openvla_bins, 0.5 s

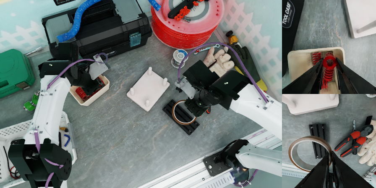R 192 39 677, -7 23 97, 73 -65 20, 8. L -169 -44 741, 37 8 93, 61 73 -31, 29. Camera 753, 0 -32 -95

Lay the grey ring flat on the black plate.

132 139 159 124 130 126 0 127 116 86 146 131 127 0
